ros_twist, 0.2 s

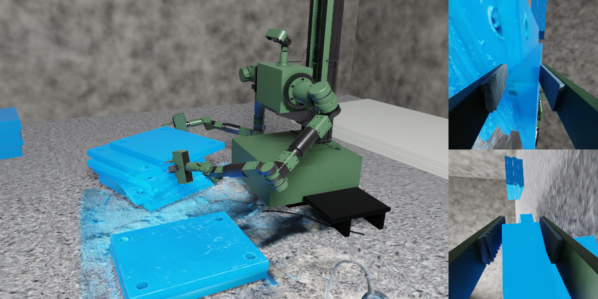R 482 -663 220, 94 -26 -20, -20 4 -98, 45. L 587 -35 223, 40 -88 -28, 7 -27 96, 42. Camera 938 1742 965, -32 -88 -34, -94 34 0

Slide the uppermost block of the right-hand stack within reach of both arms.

right_twist: {linear: {x: -0.030, y: 0.033, z: -0.002}, angular: {x: 0.00, y: 0.00, z: -0.02}}
right_gripper: {position: 0.000}
left_twist: {linear: {x: 0.007, y: 0.028, z: 0.000}, angular: {x: 0.00, y: 0.01, z: -0.06}}
left_gripper: {position: 0.000}
